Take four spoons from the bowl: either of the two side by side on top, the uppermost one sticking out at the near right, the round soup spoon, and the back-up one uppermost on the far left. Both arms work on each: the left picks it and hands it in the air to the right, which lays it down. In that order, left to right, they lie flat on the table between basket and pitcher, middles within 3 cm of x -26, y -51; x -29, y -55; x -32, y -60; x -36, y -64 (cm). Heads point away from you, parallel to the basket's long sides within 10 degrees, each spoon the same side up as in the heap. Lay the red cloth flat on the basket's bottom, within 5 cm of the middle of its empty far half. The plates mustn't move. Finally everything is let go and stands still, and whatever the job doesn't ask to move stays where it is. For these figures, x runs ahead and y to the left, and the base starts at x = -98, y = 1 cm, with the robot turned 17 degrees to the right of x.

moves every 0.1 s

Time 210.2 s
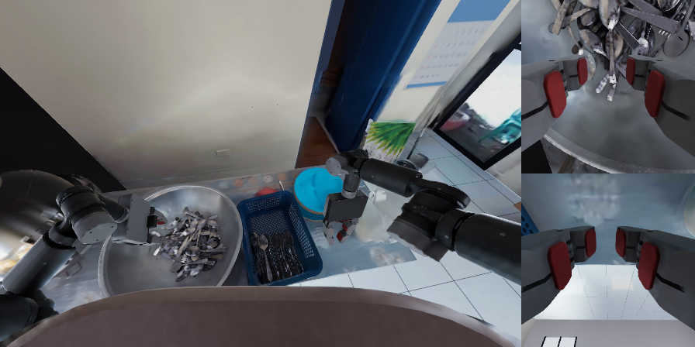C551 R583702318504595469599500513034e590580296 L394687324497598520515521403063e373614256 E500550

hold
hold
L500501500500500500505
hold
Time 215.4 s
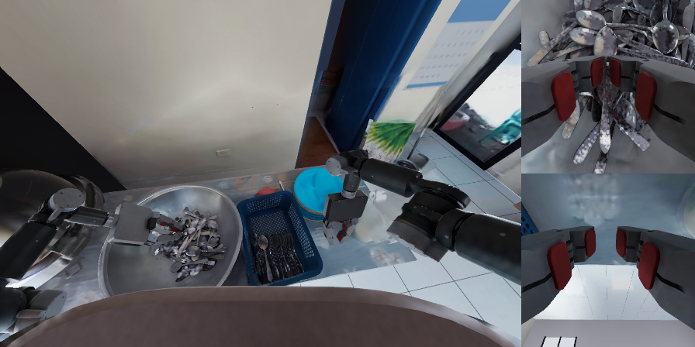C551 R583702318504595469599500513033e590580296 L406703328553583516521505402022e365609254 E500550

L500501500500500500506
hold
hold
hold
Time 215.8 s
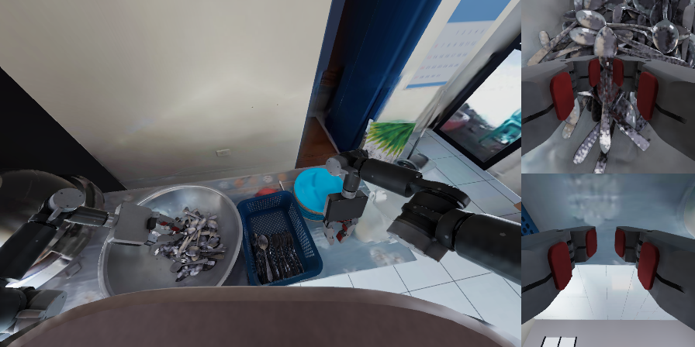C551 R583702318504595469599500513035e590580296 L406703328553583516521505402025e365609254 E500550

hold
hold
hold
hold
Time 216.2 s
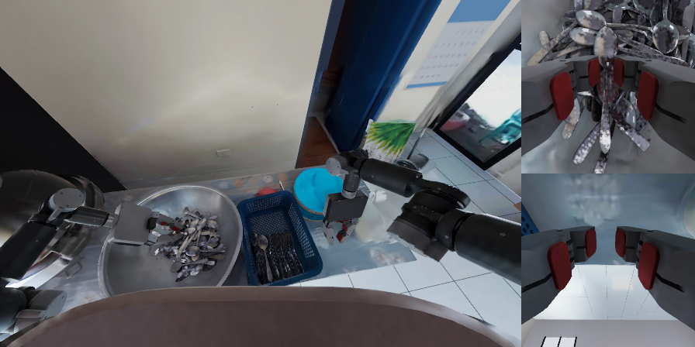C551 R583702318504595469599500513033e590580296 L406703328553583516521505402026e365609254 E500550

hold
hold
L500500500500499500505
hold
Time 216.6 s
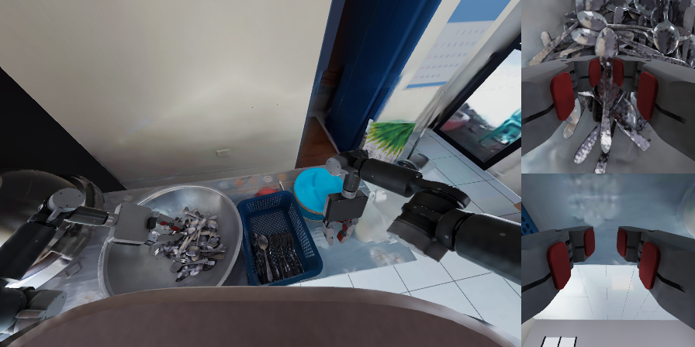C551 R583702318504595469599500513038e590580296 L406703328553583516521505402022e365609254 E500550

hold
hold
hold
hold
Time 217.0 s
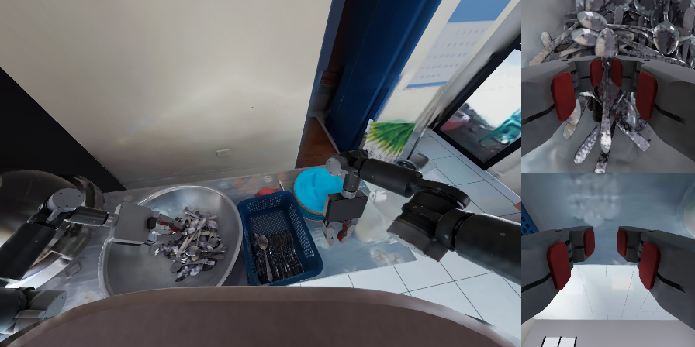C551 R583702318504595469599500513038e590580296 L406703328553583516521505402021e365609254 E500550

hold
L500500500500500500505
hold
hold
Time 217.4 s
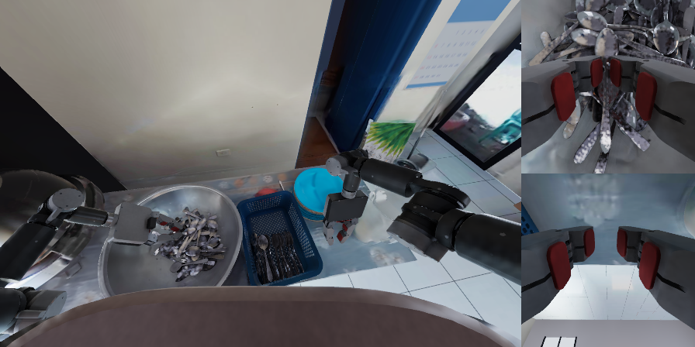C551 R583702318504595469599500513036e590580296 L406703328553583516522505402021e365609254 E500550

hold
hold
hold
hold
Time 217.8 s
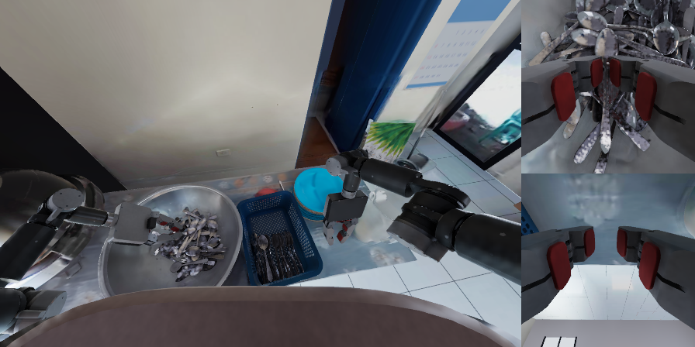C551 R583702318504595469599500513036e590580296 L406703328553583516522505402022e365609254 E500550

L500501500500500500505
hold
hold
hold
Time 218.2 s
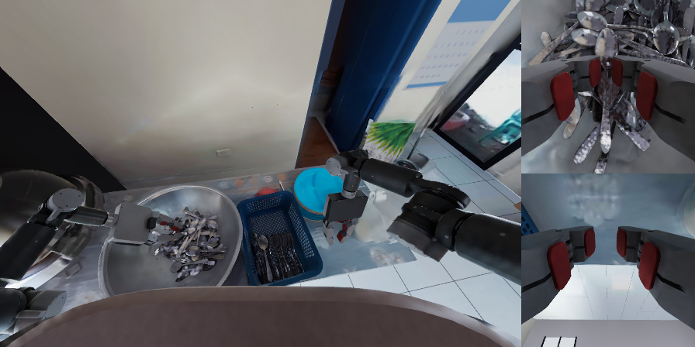C551 R583702318504595469599500513035e590580296 L406703328553583516522505402024e365609254 E500550

hold
hold
hold
L500500500500500500505
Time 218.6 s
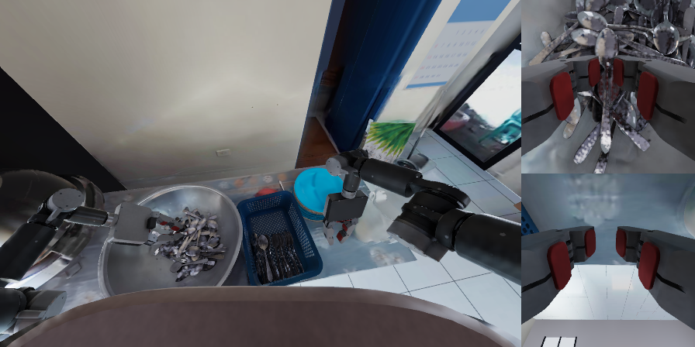C551 R583702318504595469599500513035e590580296 L406703328553583516522505402025e365609254 E500550

hold
hold
hold
hold
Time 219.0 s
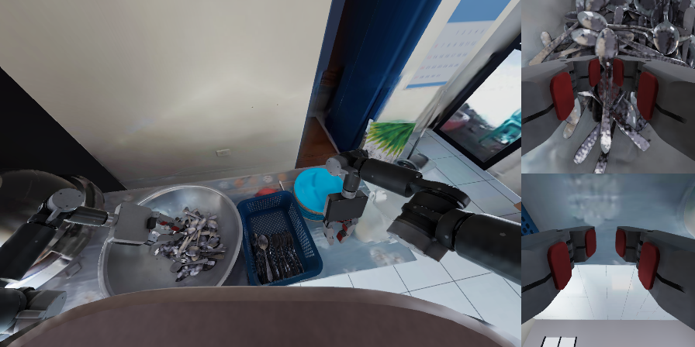C551 R583702318504595469599500513034e590580296 L406703328553583516522505402025e365609254 E500550

hold
hold
hold
hold
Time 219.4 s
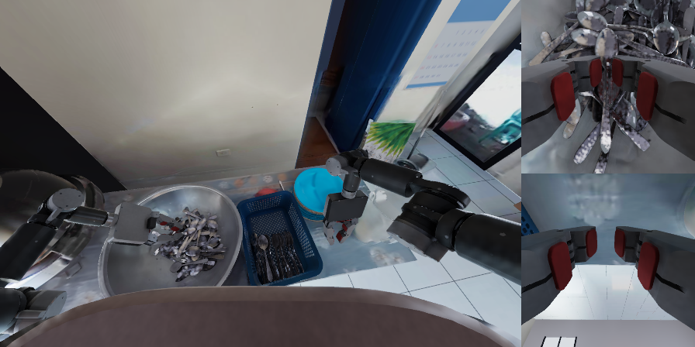C551 R583702318504595469599500513035e590580296 L406703328553583516522505402021e365609254 E500550

hold
L500501500500500500505
hold
hold
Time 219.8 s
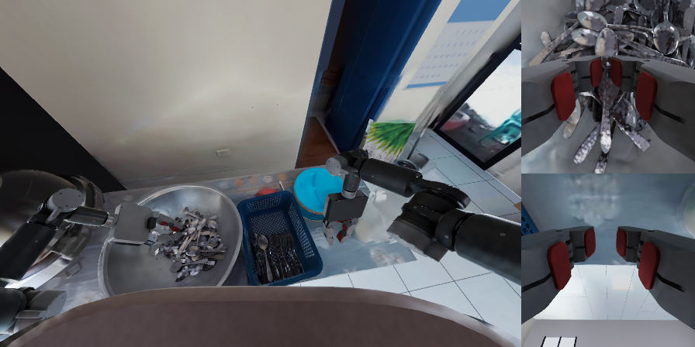C551 R583702318504595469599500513037e590580296 L406703328553583516522505402021e365609254 E500550

hold
hold
hold
hold
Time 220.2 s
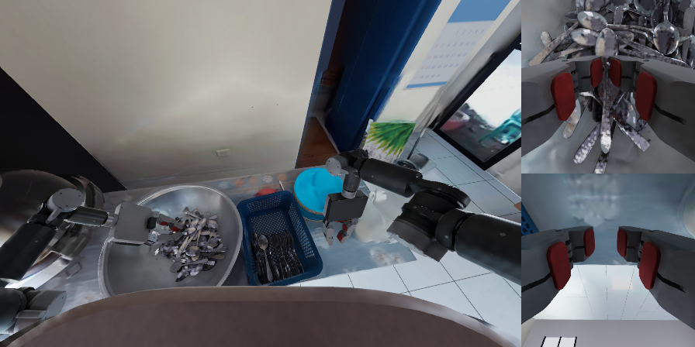C551 R583702318504595469599500513038e590580296 L406703328553583516522505402020e365609254 E500550

hold
hold
hold
hold
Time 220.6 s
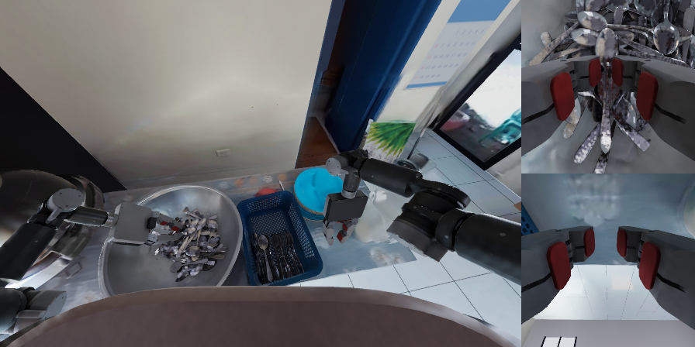C551 R583702318504595469599500513038e590580296 L406703328553583516522505402023e365609254 E500550

hold
hold
hold
L500500500500500500505
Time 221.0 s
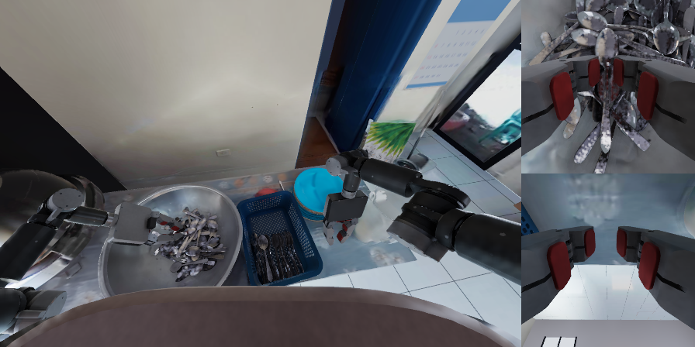C551 R583702318504595469599500513035e590580296 L406703328553583516522505402025e365609254 E500550

hold
hold
hold
hold
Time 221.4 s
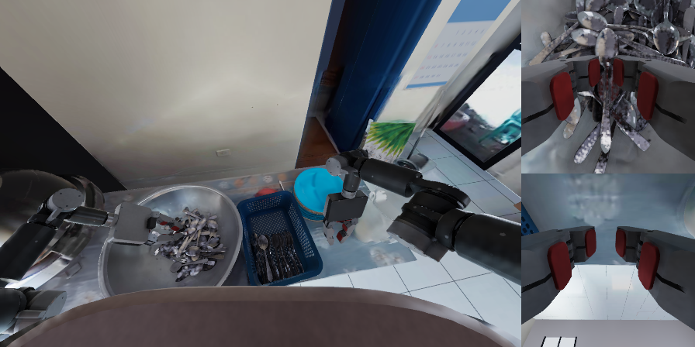C551 R583702318504595469599500513033e590580296 L406703328553583516522505402024e365609254 E500550

L500502500499500500500
L500503500
L499502501499500500505
L499502501
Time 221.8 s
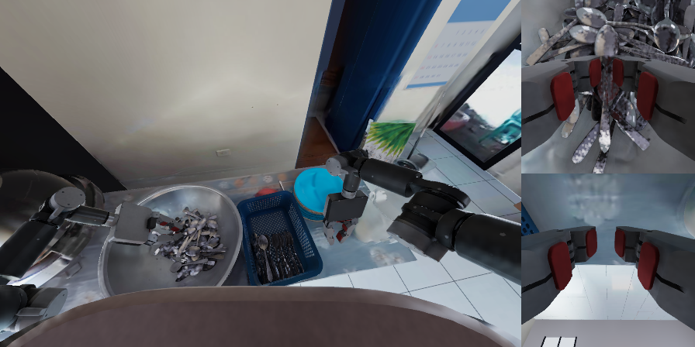C551 R583702318504595469599500513035e590580296 L406704328553583515522504402021e365609256 E500550

L500502501498500500500
L500503500498500500505
L500503501
L500502501
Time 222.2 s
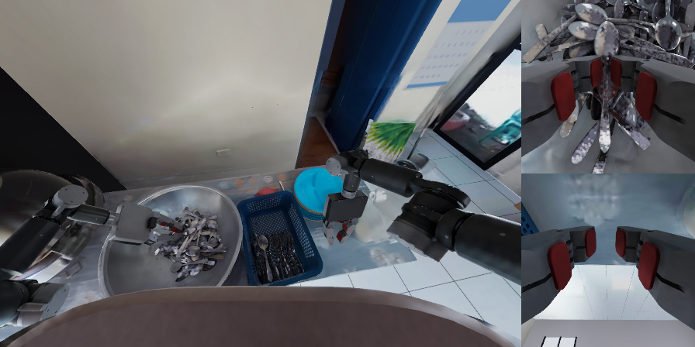C551 R583702318504595469599500513034e590580296 L405705328553584513522502402020e365608258 E500550

L500502500499501500500
L500502500
L500502501
L500503501
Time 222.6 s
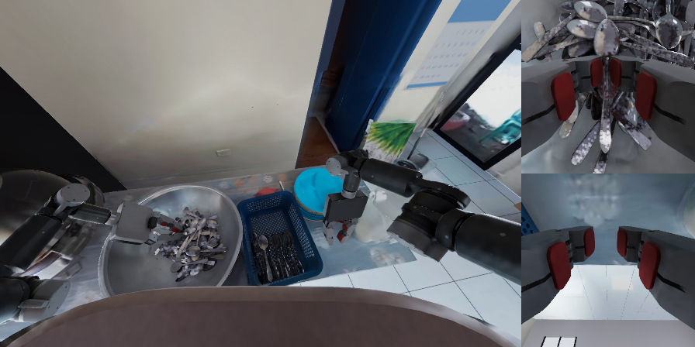C551 R583702318504595469599500513038e590580296 L405706328553584512521501402023e365607259 E500550

L500503500499500500500
L500502500
L500502501
L500503500
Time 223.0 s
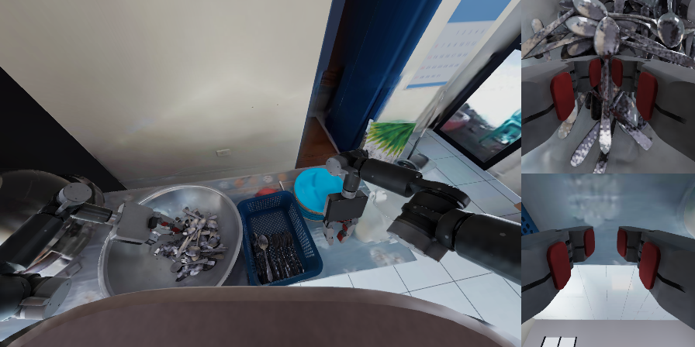C551 R583702318504595469599500513038e590580296 L405706328553584511521500402023e366607260 E500550

L501503500
L501502500
L500502500
L500502500
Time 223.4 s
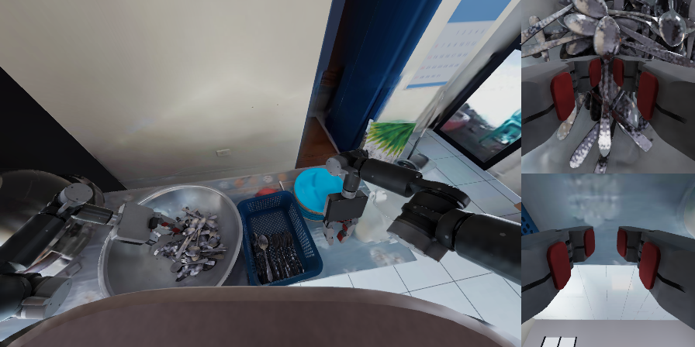C551 R583702318504595469599500513038e590580296 L405707328553584511521500402024e366607261 E500550

L500502500
L500503500
L501503500
L501503500
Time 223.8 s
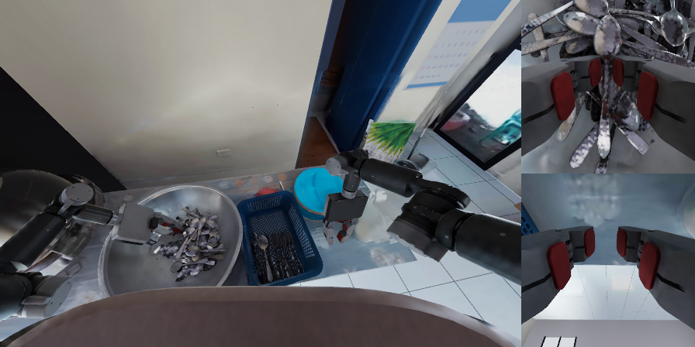C551 R583702318504595469599500513034e590580296 L405708329553584512521500402024e366607261 E500550

L500503500
L500500500
L500500500
hold
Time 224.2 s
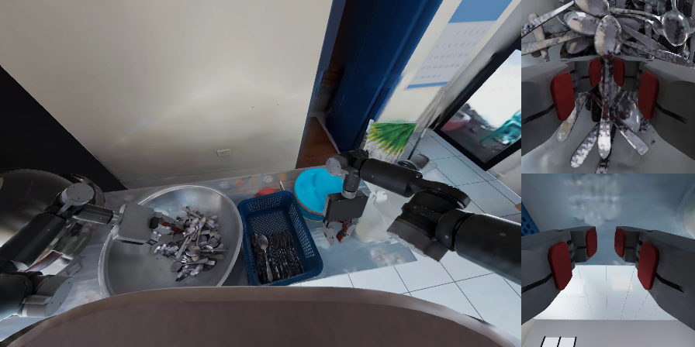C551 R583702318504595469599500513035e590580296 L405708329554584512521500402024e366607261 E500550

L500500500
L500499500
hold
hold
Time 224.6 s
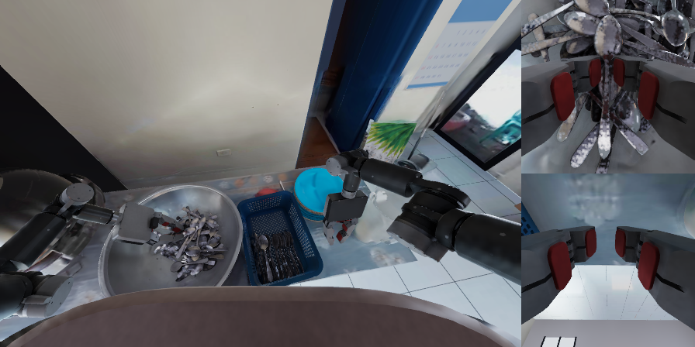C551 R583702318504595469599500513033e590580296 L405708329554584512521500402024e366607261 E500550

hold
hold
hold
hold
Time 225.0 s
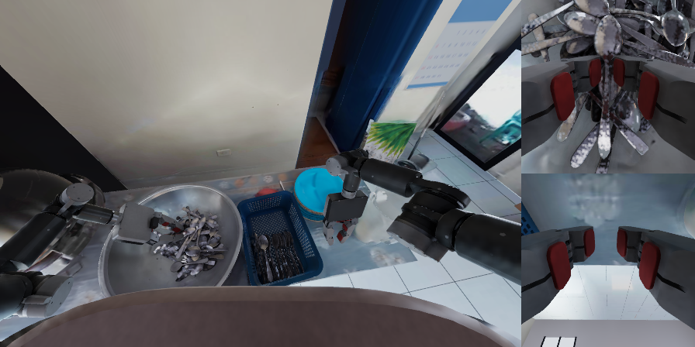C551 R583702318504595469599500513038e590580296 L405708329554584512521500402024e366607261 E500550

hold
hold
hold
hold
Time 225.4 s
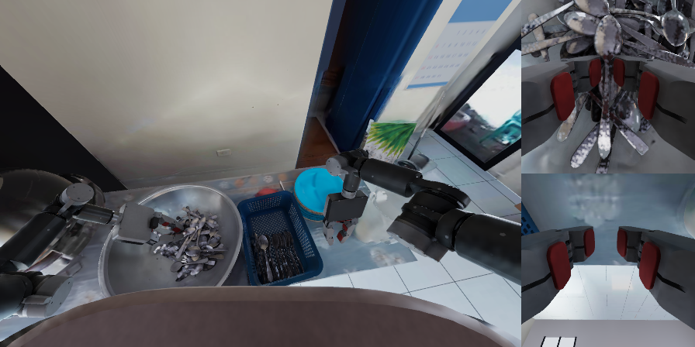C551 R583702318504595469599500513038e590580296 L405708329554584512521500402024e366607261 E500550

hold
hold
hold
hold
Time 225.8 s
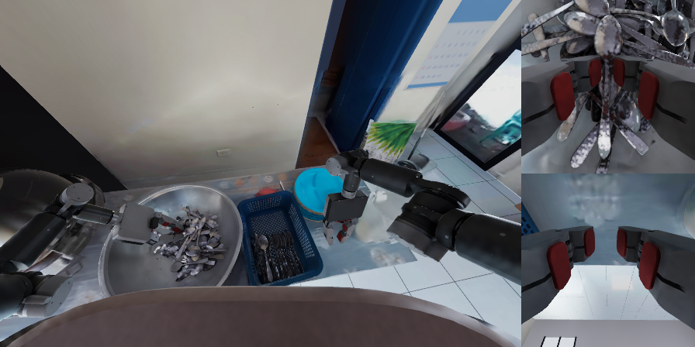C551 R583702318504595469599500513036e590580296 L405708329554584512521500402024e366607261 E500550

hold
hold
hold
hold
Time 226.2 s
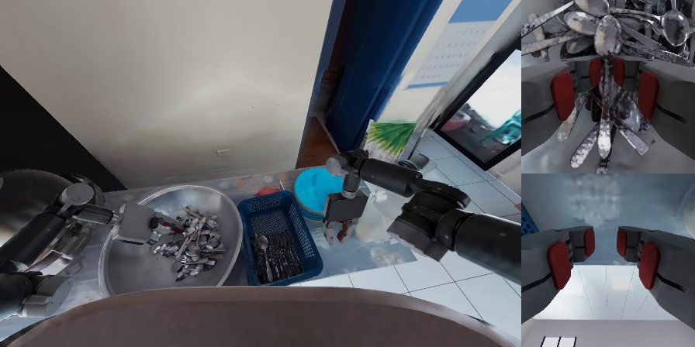C551 R583702318504595469599500513036e590580296 L405708329554584512521500402024e366607261 E500550

hold
hold
hold
hold
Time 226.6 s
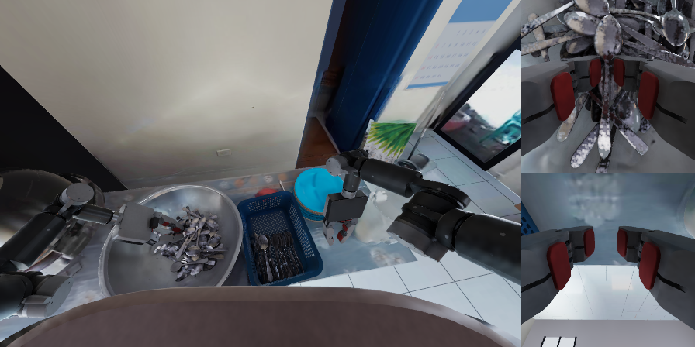C551 R583702318504595469599500513038e590580296 L405708329554584512521500402024e366607261 E500550

hold
hold
hold
hold
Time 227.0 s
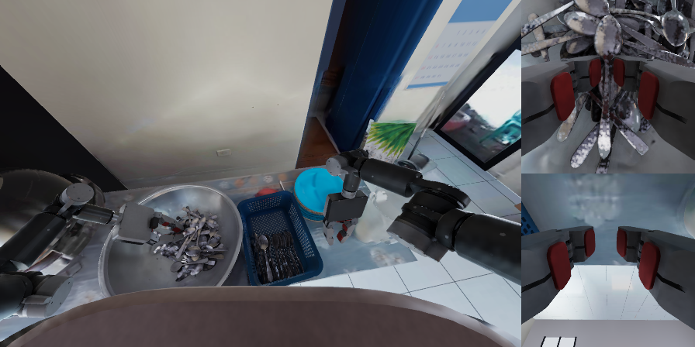C551 R583702318504595469599500513035e590580296 L405708329554584512521500402024e366607261 E500550

hold
hold
hold
hold
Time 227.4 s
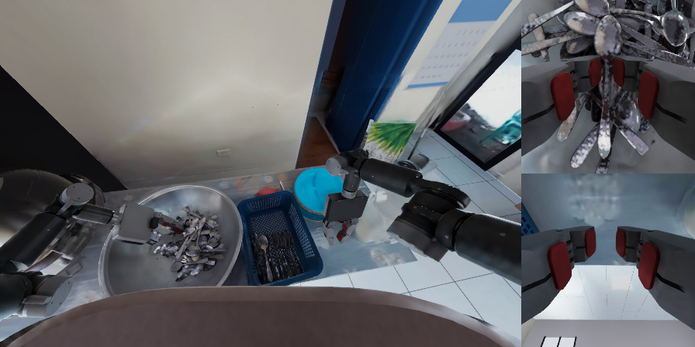C551 R583702318504595469599500513033e590580296 L405708329554584512521500402024e366607261 E500550

hold
hold
hold
hold
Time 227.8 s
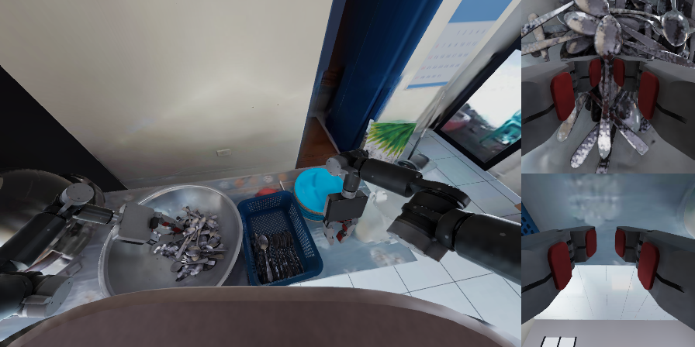C551 R583702318504595469599500513033e590580296 L405708329554584512521500402024e366607261 E500550

hold
hold
hold
hold
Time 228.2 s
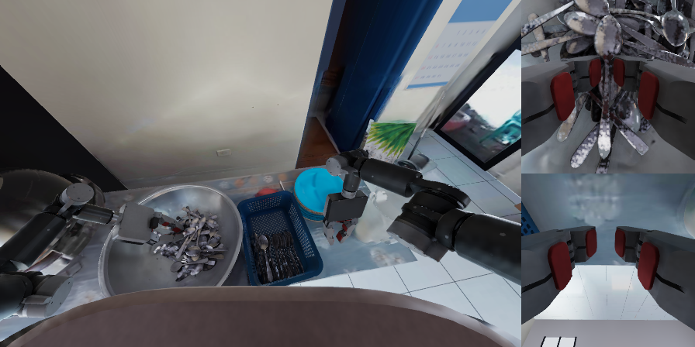C551 R583702318504595469599500513032e590580296 L405708329554584512521500402024e366607261 E500550

hold
hold
hold
hold
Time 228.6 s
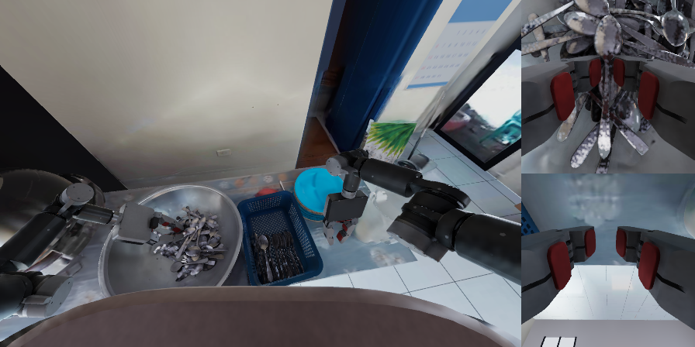C551 R583702318504595469599500513037e590580296 L405708329554584512521500402024e366607261 E500550

hold
hold
hold
hold
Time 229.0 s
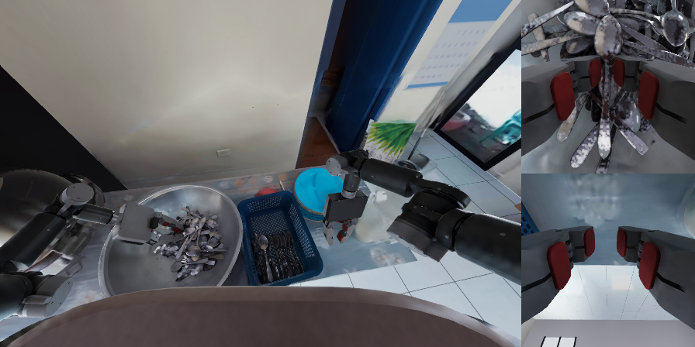C551 R583702318504595469599500513038e590580296 L405708329554584512521500402024e366607261 E500550

hold
hold
L501502499
L500502499500500500495
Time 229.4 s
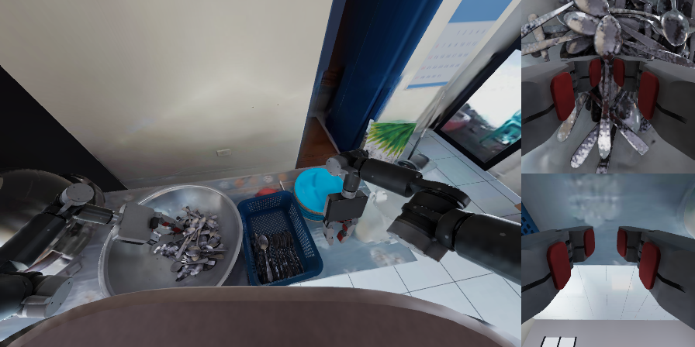C551 R583702318504595469599500513038e590580296 L405708329553584512521500402020e366607261 E500550

L500502500500500500495
L500502500500500500496
L500502500
hold
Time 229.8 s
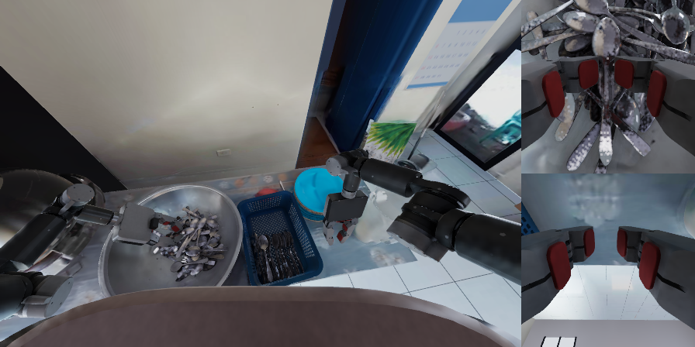C551 R583702318504595469599500513038e590580296 L405709329553584512521500402011e366607261 E500550

hold
hold
hold
hold
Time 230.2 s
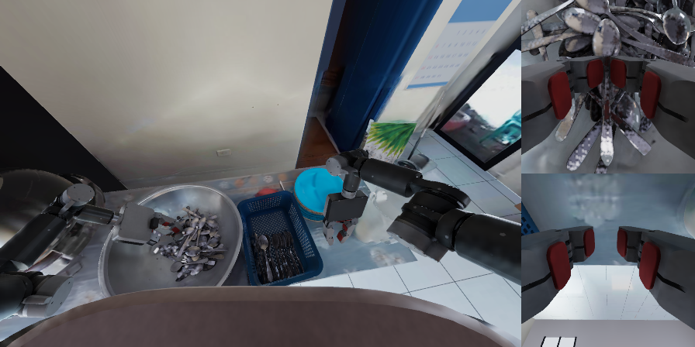C551 R583702318504595469599500513038e590580296 L405709329553584512521500402012e366607261 E500550

hold
hold
hold
hold
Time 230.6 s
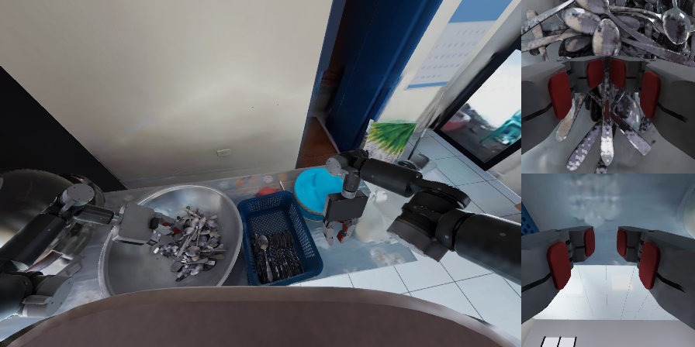C551 R583702318504595469599500513038e590580296 L405709329553584512521500402012e366607261 E500550

hold
hold
hold
hold
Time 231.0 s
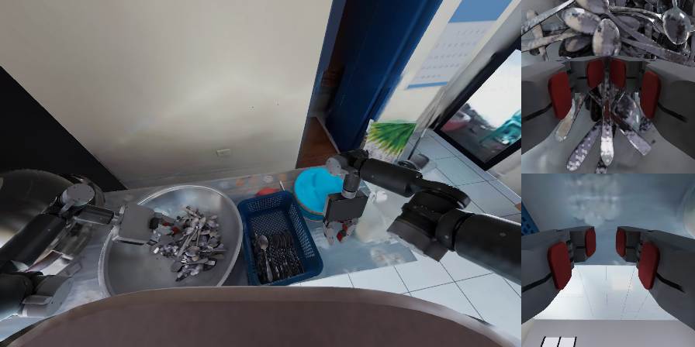C551 R583702318504595469599500513033e590580296 L405709329553584512521500402012e366607261 E500550

hold
hold
hold
hold
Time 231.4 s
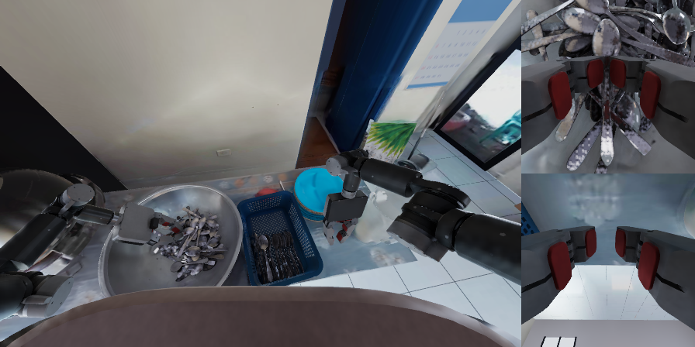C551 R583702318504595469599500513034e590580296 L405709329553584512521500402012e366607261 E500550

hold
hold
hold
hold
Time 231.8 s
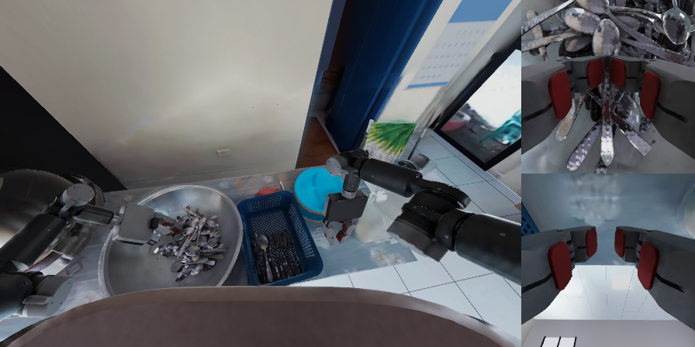C551 R583702318504595469599500513032e590580296 L405709329553584512521500402012e366607261 E500550

hold
hold
hold
hold
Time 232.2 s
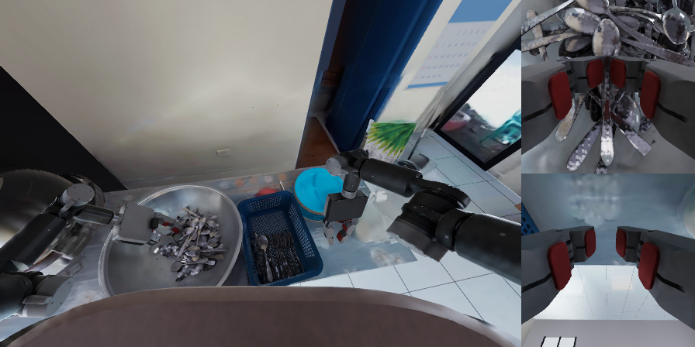C551 R583702318504595469599500513037e590580296 L405709329553584512521500402012e366607261 E500550

hold
hold
hold
hold
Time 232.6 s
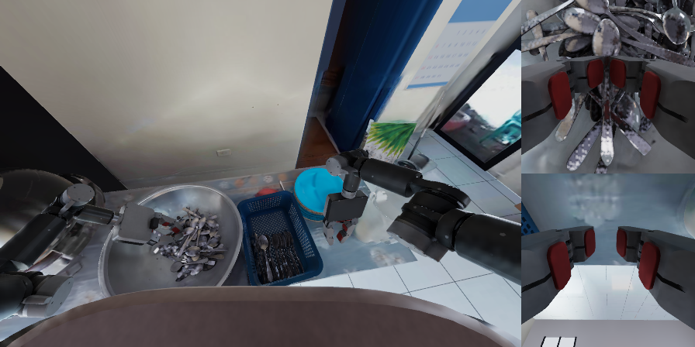C551 R583702318504595469599500513037e590580296 L405709329553584512521500402012e366607261 E500550

hold
hold
hold
hold
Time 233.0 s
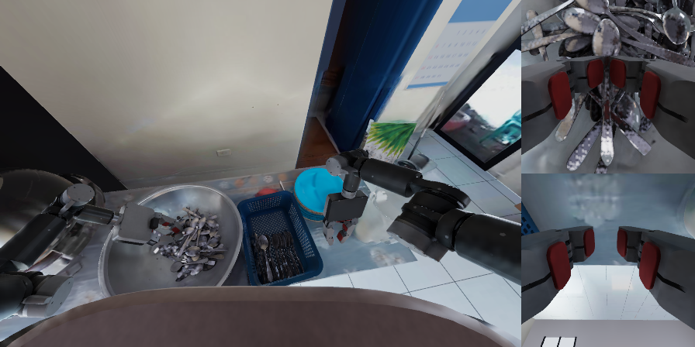C551 R583702318504595469599500513038e590580296 L405709329553584512521500402012e366607261 E500550

hold
hold
hold
hold
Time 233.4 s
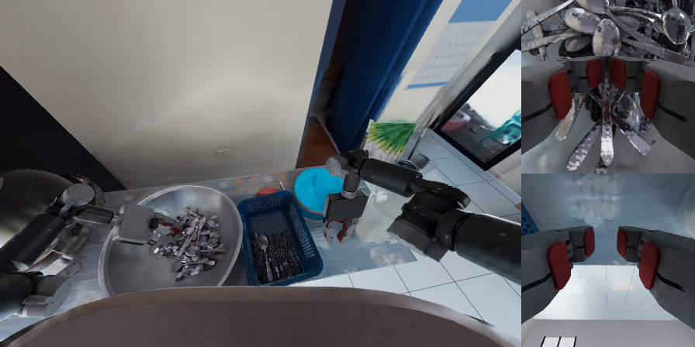C551 R583702318504595469599500513038e590580296 L405709329553584512521500402012e366607261 E500550

hold
hold
hold
hold
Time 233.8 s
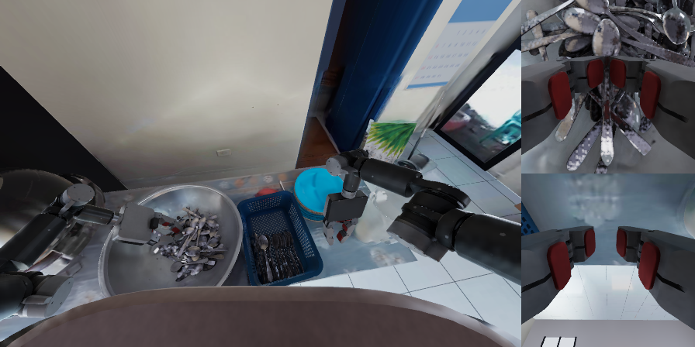C551 R583702318504595469599500513034e590580296 L405709329553584512521500402012e366607261 E500550

hold
hold
hold
hold
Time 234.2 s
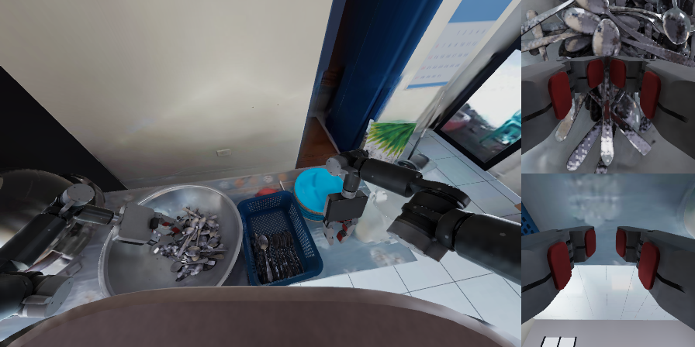C551 R583702318504595469599500513035e590580296 L405709329553584512521500402012e366607261 E500550

hold
hold
hold
hold
